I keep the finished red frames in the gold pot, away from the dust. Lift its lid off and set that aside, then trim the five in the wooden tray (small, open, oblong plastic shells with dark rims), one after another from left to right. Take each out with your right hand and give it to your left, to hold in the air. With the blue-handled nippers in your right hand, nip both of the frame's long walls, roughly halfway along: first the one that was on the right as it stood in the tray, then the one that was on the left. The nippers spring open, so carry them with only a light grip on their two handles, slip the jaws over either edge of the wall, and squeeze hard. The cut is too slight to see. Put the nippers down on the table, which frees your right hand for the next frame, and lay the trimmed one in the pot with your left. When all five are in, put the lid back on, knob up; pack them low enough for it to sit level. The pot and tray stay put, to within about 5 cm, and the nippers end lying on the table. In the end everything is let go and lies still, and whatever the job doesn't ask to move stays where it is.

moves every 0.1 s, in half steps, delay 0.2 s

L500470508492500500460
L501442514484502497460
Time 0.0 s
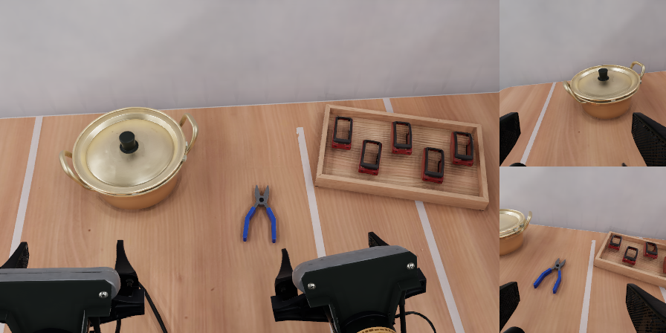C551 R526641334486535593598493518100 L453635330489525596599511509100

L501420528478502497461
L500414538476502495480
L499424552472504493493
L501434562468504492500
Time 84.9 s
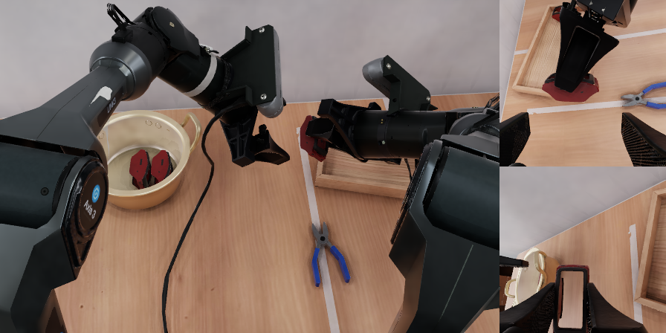C551 R525643380434555552568573509029 L514637374565575510502512401082

R482486491504496508500 L514494501502500494500
R486488491504496506500 L510494502
R488488491504496506500 L506496502
R488488493504494504500 L504494502
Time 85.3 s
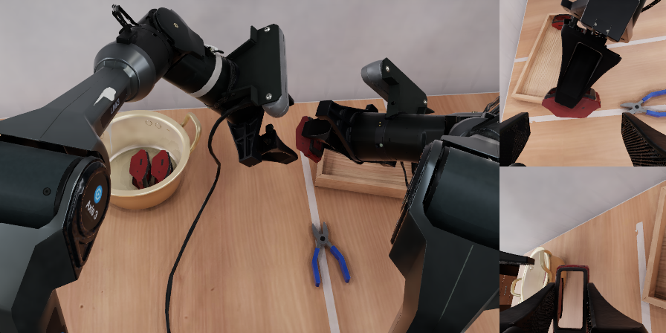C551 R524643380433553552566575510029 L516637374567573510502512401082

R488488493502494504500 L504494502
R490488494502496504500 L504494502
R492490496 L502496502
R494494498 L502496502
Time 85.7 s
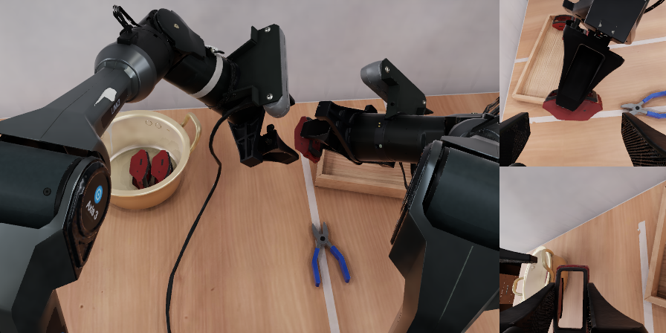C551 R523642379432552552565575511029 L517636374567573511502513401082

R496498498
R498500500
hold
hold
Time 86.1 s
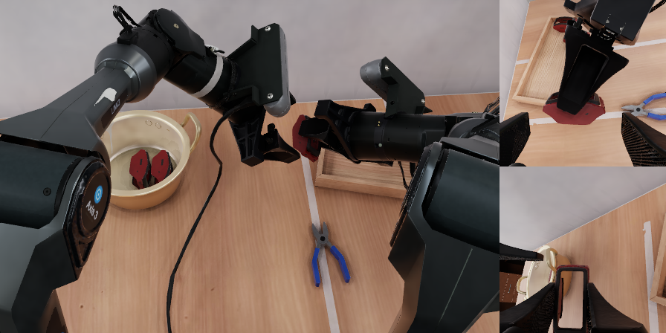C551 R523641379431551552564576512029 L517636374568573511502513401082

L516512505500502500500
L532528508502504500500
L538532510
L534528510
L522518507
L514510507502502500500
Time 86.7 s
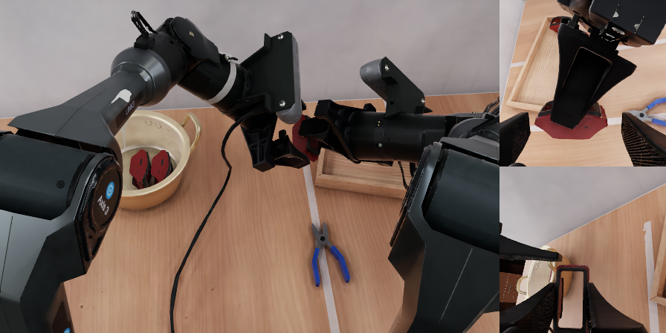C551 R523641379431551552564576512029 L522641375568573510500513401082

L506504506
L504500504
L502498504502500500494
L502498504502500500494
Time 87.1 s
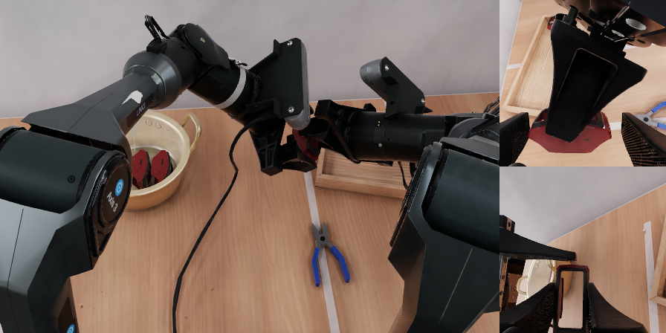C551 R523641379431551552564576512029 L523642375568573510499514401082

L502498504502500500488
L502498502500500500488
L500498502500500500488
L500500500500500500488
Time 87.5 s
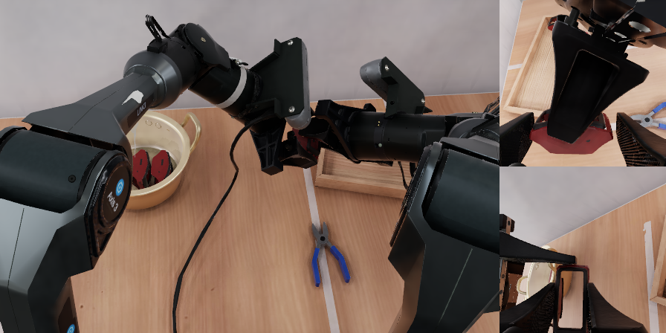C551 R523641379431551552564576512029 L524642376568573510499514401068

L500500498500500500488
L500500500500500500488
L500500498498500500494
L500500498498500500494
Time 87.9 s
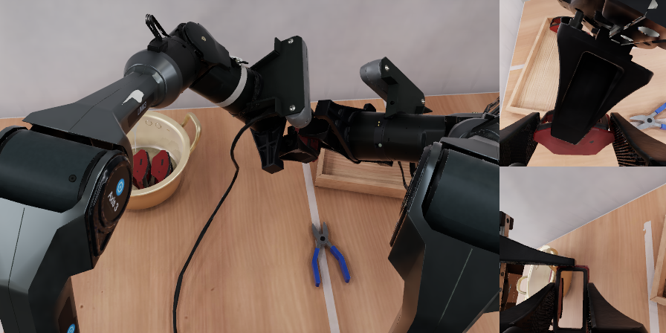C551 R523641379431551552564576512029 L524642376568573511500515401062

R500500500500500500518 L500500500500500500494
R500500500500500500518 L500500500500500500504
R500500500500500500511
hold
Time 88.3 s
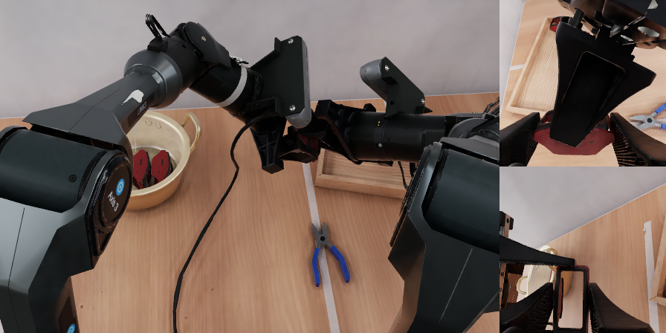C551 R523641379431551552564576512044 L524642376568573511500515401062

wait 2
R521488483498498496500
R544474464496498492500
R556466453497498488500
R561484445495496480500
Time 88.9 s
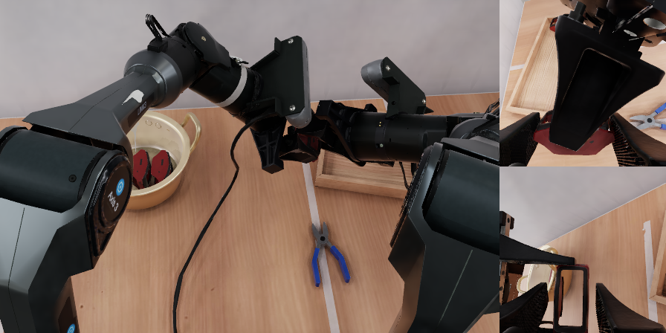C551 R525640377431552551565575511045 L524642376568573511500515401062

R559506439491494472500
R551518442491494472500
R551528440490494469521 L500500500474474495500
R551534436490496467521 L500500500448446491500
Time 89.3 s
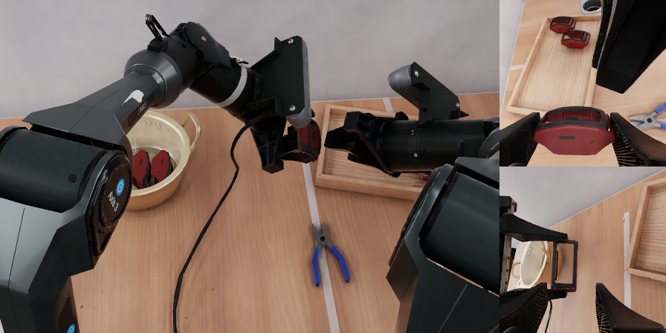C551 R534639368437561548573567511045 L524642376568573511500515401062

R545534440490496469511 L500500500440438489500
R545540438488494465500 L498500500430426489500
R549544436488494461500 L498502500423418486500
R540536452492496470500 L498502500436434489500
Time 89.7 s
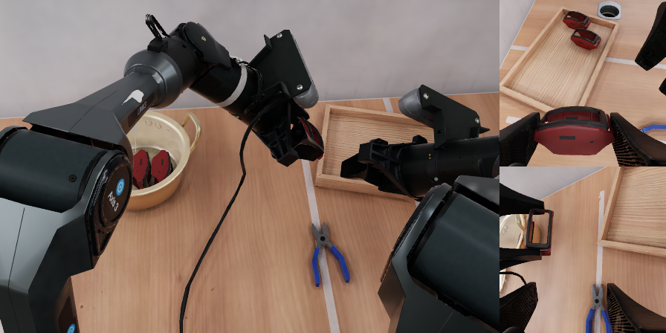C551 R540643359445572542582556510065 L524642376568572511530486406062

R528538455492496466500 L498502498430430489500
R516544457490496461500 L498502496420420488500
R496550460488496455500 L498502498407404485500
R476552467486496453500 L496504498403400483500
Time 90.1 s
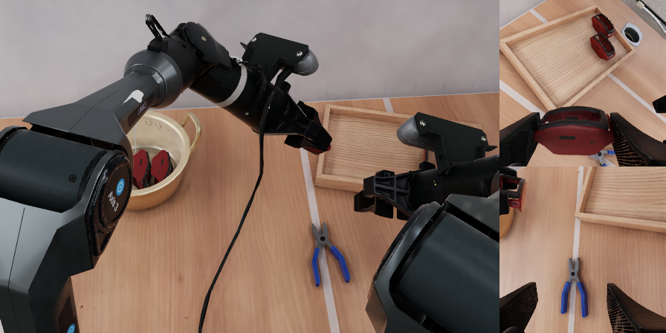C551 R544650350458583537591541511065 L524641377568572511562450440062

R459550480486496453500 L490510492435434477500
R456544490490498457500 L483516487469466472500
R466534498494500466500 L481518487493488474500
R478530501497502474500 L478506497505494478500
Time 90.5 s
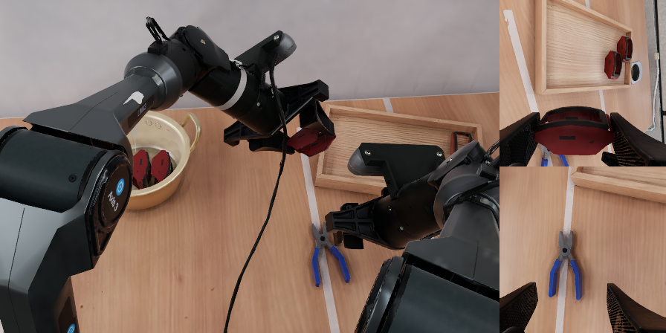C551 R536658345477594526597520514065 L524644375572569509570428496062

R486528503501502480500 L482498501509496482500
R492526506501502484500 L484496501511498485500
R494522508503502488500 L486496499509498488500
R496520508500502490500 L488496497508498490500
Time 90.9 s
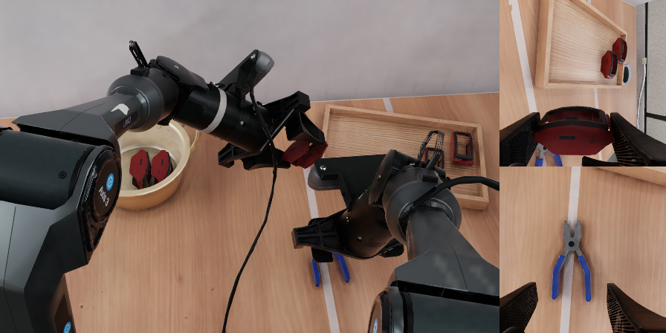C551 R532663343487596524599510514065 L522646375578561513562421497062

R498520508500500492500 L488496497506498492500
R498520506500500492500 L488496497506500492500
R498520506500500492500 L488496497506500492500
R496520506500500492500 L490498496504500492500
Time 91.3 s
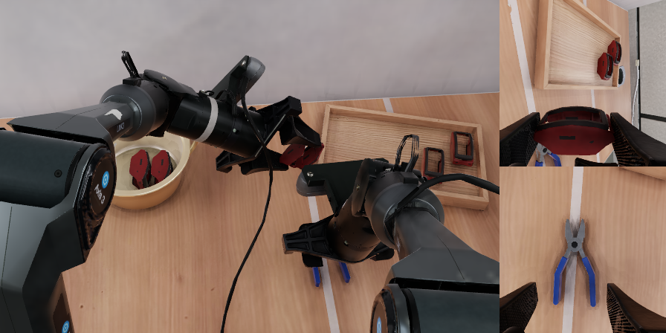C551 R531665344491597523599506514065 L521646375581557515558419496062

R500514508502500494500 L492498494502500494500
R502508508 L494496494
R504504508 L494496494
R504504506 L494496494
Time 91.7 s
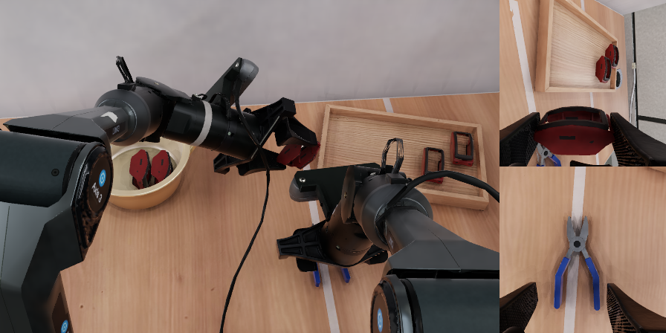C551 R530667343493597523599504514065 L520647375582555517556417496062

R504504506 L496496492
R504502506 L496496494
R504502506 L498494496
R502502504 L500494498
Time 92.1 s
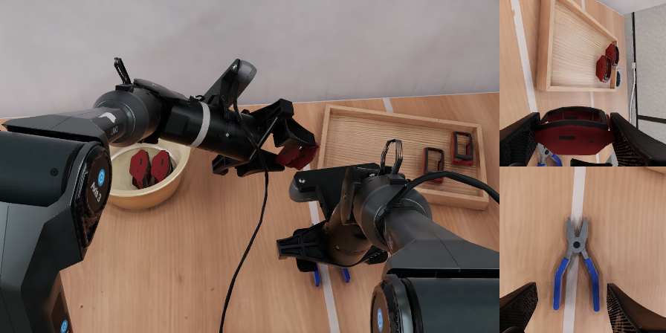C551 R530668344493597524599503514065 L520647374582554516556417496062

L500496498
hold
hold
hold
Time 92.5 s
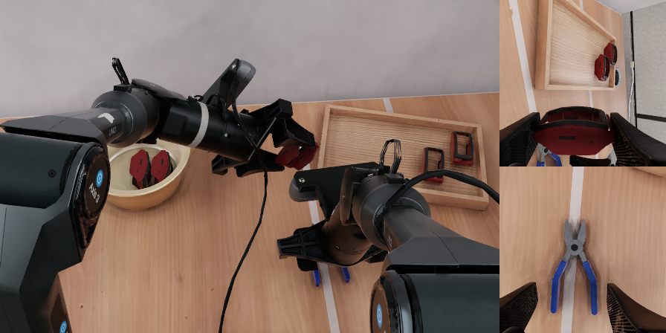C551 R530668344494597524599503514065 L519646374583554516555417495062

hold
R500516500
R500532500500496500500
R500536500
R500530502
R500516502
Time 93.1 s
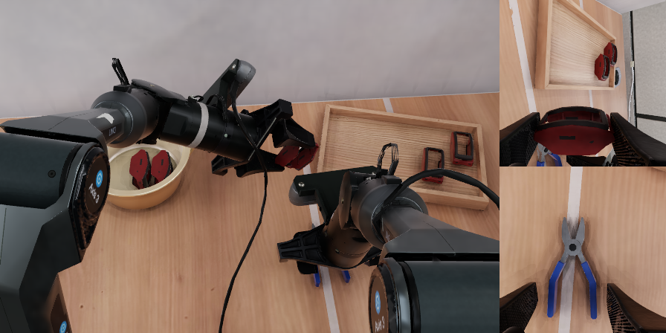C551 R530672344494597523599502516065 L519646374583554516555417495062

R500508502
hold
hold
R498504498498502502494
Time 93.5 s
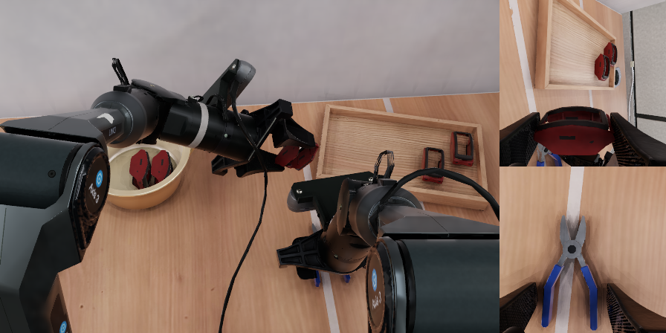C551 R530674345494597524599502517065 L519646374583554516555417495062

R498504498498502502494
R498502498498502500488
R498504496498500500488
R500504496498502502488
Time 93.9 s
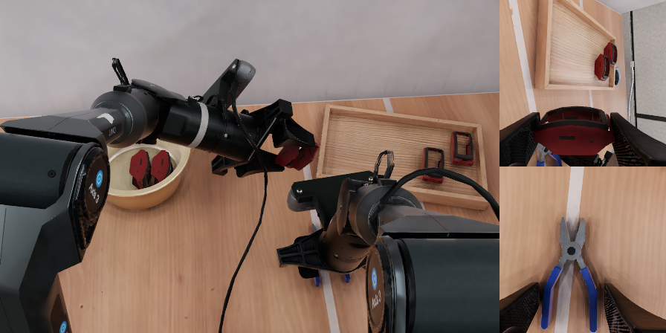C551 R530674345494597525599502517056 L519646374583554516555417495062

R498502496498500502490
R498502494498500500494
R498502494
R500502494
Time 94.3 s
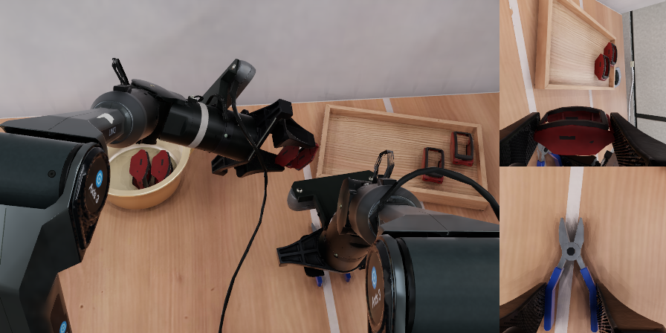C551 R530674345494597525599502516044 L519646374583554516555417495062

R500502494
R500502494
R496466498500500508500
R492430500499502516500
R486418507503502528500
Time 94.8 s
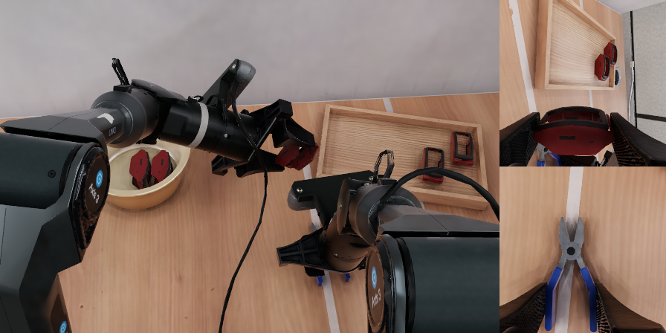C551 R530673345494597524599502516044 L519646374583554516555417495062

R481420525512502537500
R480434531516502541500
R478440533518502543500
R480442533518502543500
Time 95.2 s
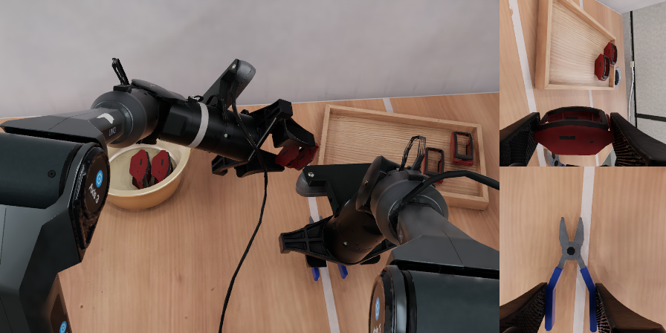C551 R527664344476595522597521512044 L519646374583554516555417495062

R480442533518502543500
R480446531516500543500
R480448531516502543500
R489460525513500529500
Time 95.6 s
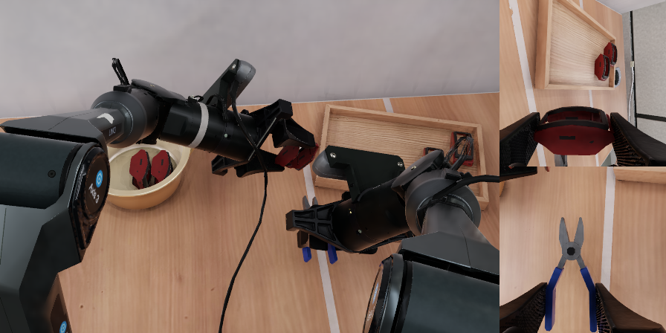C551 R524658347455585529589544511044 L519646374583554516555417495062

R497470520511500515500
R503480516510498504500
R505484514508498500500
R505486514508498500500
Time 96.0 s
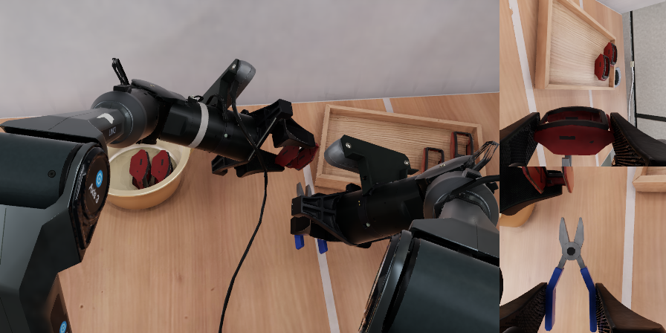C551 R521655348445577531583555511044 L519646374583554516555417495062

R505486514508500500500
R505488512
R504492508
R502494504
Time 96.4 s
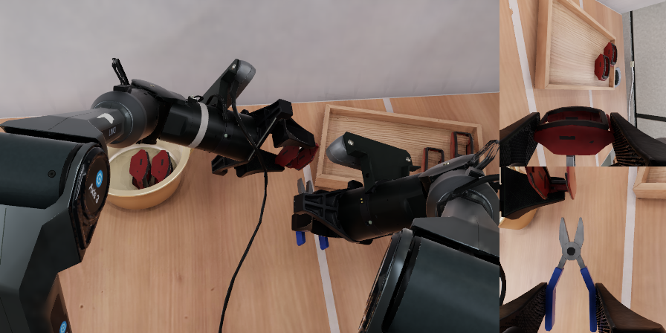C551 R522653350444576533583555513044 L519646374583554516555417495062

hold
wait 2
R499500512
R497500520
R497500522
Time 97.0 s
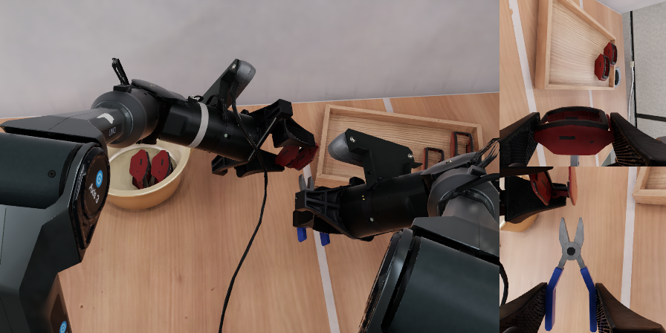C551 R522653350444576534583554514044 L519646374583554516555417495062

R497502520
R499502520
R499502522
R499502522
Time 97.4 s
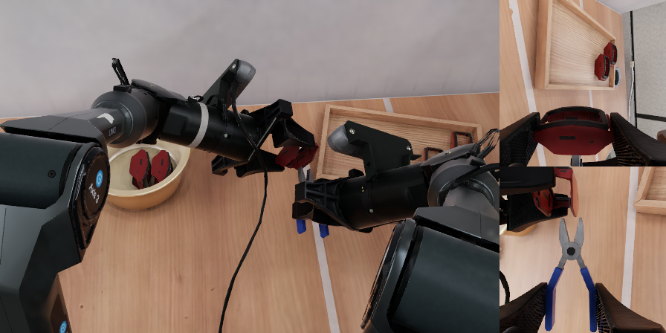C551 R522652353444576534582555514044 L519646374583554516555417495062

R499504520
R499504516
R499504512
R500504508
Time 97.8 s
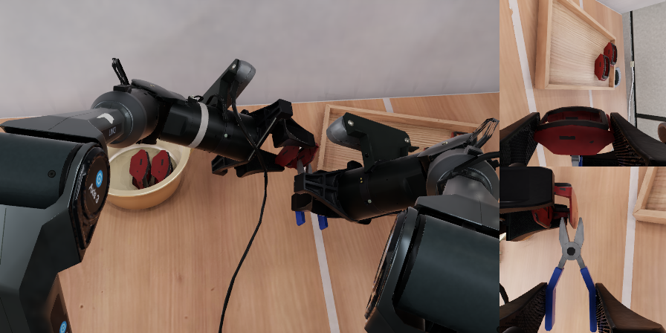C551 R522652356444576534582555514044 L519646374583554516555417495062

R500504506498502498460
R500504504498502498460
R500504504498502498465
R502504502498502498465
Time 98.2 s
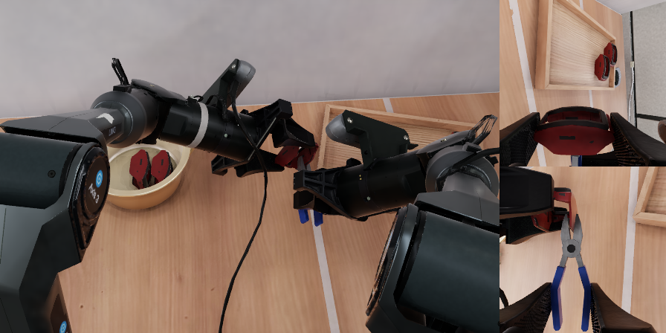C551 R522652357444576533582555514035 L519646374583554517555417495062

R502504502498502498465
R502504502
R502504500
hold
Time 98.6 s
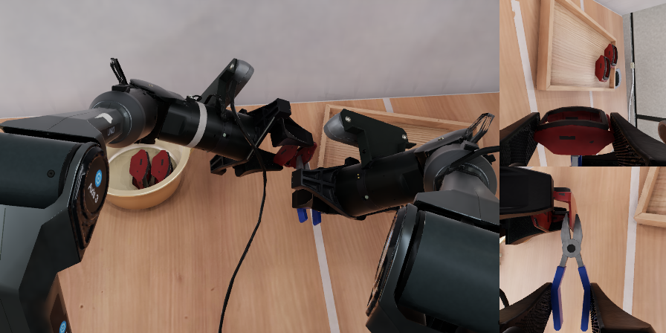C551 R521652357444576533582555514035 L519646374583554517555417495062

hold
R502502500500500498514
R502502500500500498507
R502502500500500500505
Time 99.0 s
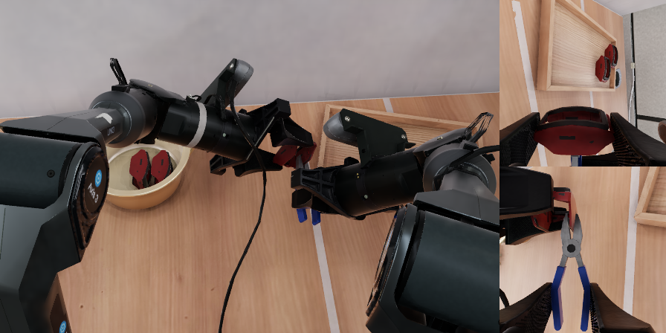C551 R521652357444576533583555513036 L519646374583554517555417496062

hold
hold
hold
R503500480
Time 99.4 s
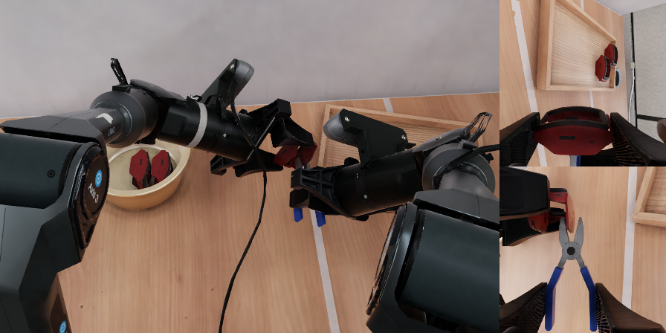C551 R521652357445576533583554513044 L519646374583554517555417495062

R504500460
R502498458
R498496466
R475484475
R453472480
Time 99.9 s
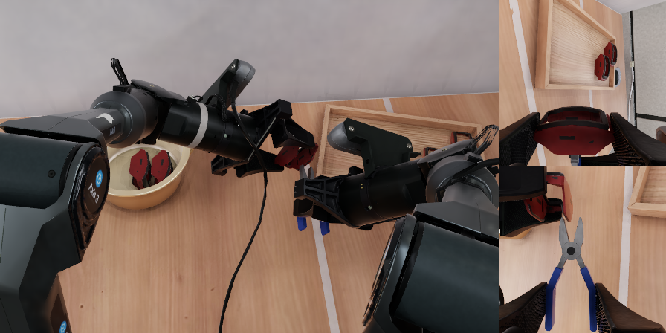C551 R523653353446577534584553512044 L519646374583554516555417495062

R454474490
R468482498
R484490507
R491490514
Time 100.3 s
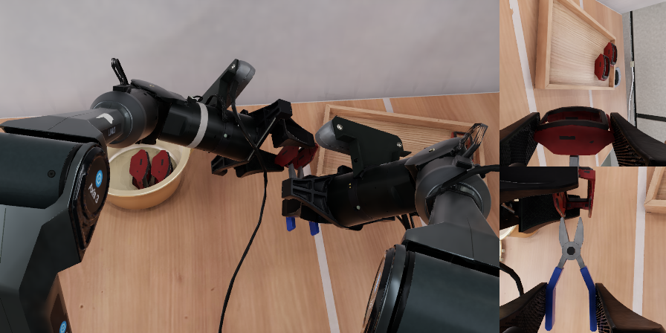C551 R518650352445577533583554512044 L519646374583554516555417495062

R493490516
R493494516
R493494514
R495496514
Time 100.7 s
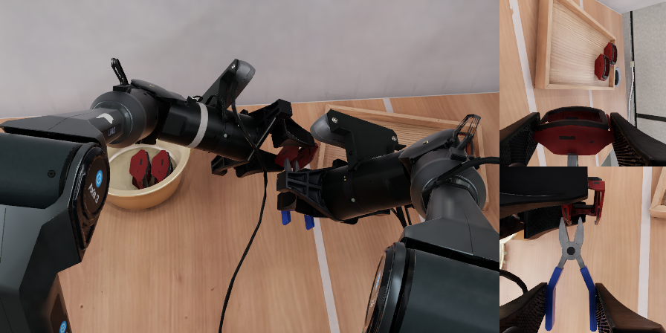C551 R517649355445577534583554513044 L519646374583554516555417495062

R496496508
R496496504
R498496502500500500460
R498496502500500500460
